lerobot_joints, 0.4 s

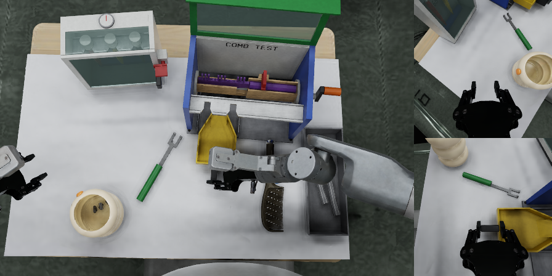R joints 59 45 -97 -107 46 23 17, 311 22 70, 6 71 -70, 100 -9 -1, 41. L joints 67 60 -57 -113 -26 16 -59, 300 400 168, 45 -44 -78, -81 -58 -14, 39. Camera 176 40 1036, 22 0 -98, 1 -100 0
{"right_j1.pos": 58.9, "right_j2.pos": 44.5, "right_j3.pos": -97.4, "right_j4.pos": -106.9, "right_j5.pos": 45.8, "right_j6.pos": 23.2, "right_j7.pos": 17.1, "right_grip.pos": 59, "left_j1.pos": 67.0, "left_j2.pos": 59.6, "left_j3.pos": -57.0, "left_j4.pos": -113.0, "left_j5.pos": -25.9, "left_j6.pos": 15.9, "left_j7.pos": -58.7, "left_grip.pos": 57}

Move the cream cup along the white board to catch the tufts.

{"right_j1.pos": 59.2, "right_j2.pos": 43.7, "right_j3.pos": -97.3, "right_j4.pos": -105.0, "right_j5.pos": 45.4, "right_j6.pos": 22.3, "right_j7.pos": 18.0, "right_grip.pos": 44, "left_j1.pos": 67.0, "left_j2.pos": 59.6, "left_j3.pos": -57.0, "left_j4.pos": -113.0, "left_j5.pos": -25.9, "left_j6.pos": 15.9, "left_j7.pos": -58.7, "left_grip.pos": 58}
